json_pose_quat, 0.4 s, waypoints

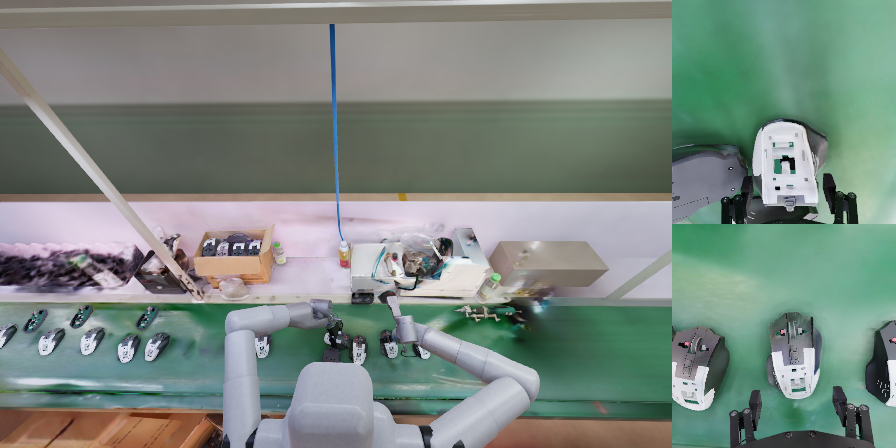R 378 -220 102, 25 3 -97, 11 -99 0, 69. L 418 10 35, -6 -24 -97, 98 -22 -1, 69. Camera -73 -7 1254, 70 2 -71, 1 -100 -2
{"right": {"position": [0.378, -0.220, 0.102], "rotation": [0.008, -0.990, -0.055, -0.127], "gripper": 0.069}, "left": {"position": [0.418, 0.010, 0.035], "rotation": [0.075, 0.775, 0.620, -0.099], "gripper": 0.069}}

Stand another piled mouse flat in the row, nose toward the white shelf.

{"right": {"position": [0.379, -0.220, 0.104], "rotation": [0.009, -0.990, -0.056, -0.128], "gripper": 0.070}, "left": {"position": [0.419, 0.010, 0.035], "gripper": 0.021}}
